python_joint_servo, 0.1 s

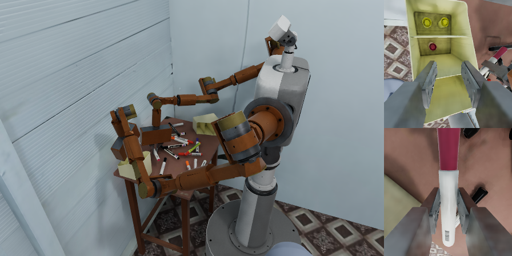R joints 162 -106 -118 -39 31 93 92, 519 47 66, 8 8 -99, -70 -70 -12, 14. L joints 36 92 -69 -74 -42 103 -49, 562 181 137, 2 -30 -95, 1 -95 30, 24. Camera -75 994 971, 31 -77 -56, -93 -37 0
right.servo_j([2.822, -1.856, -2.055, -0.689, 0.550, 1.631, 1.600])
right.gripper.move(0.014)
left.servo_j([0.633, 1.606, -1.206, -1.293, -0.734, 1.800, -0.853])
left.gripper.move(0.024)

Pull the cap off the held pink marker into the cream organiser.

right.servo_j([2.793, -1.827, -2.070, -0.777, 0.570, 1.634, 1.511])
right.gripper.move(0.000)
left.servo_j([0.665, 1.595, -1.192, -1.368, -0.730, 1.770, -0.784])
left.gripper.move(0.022)
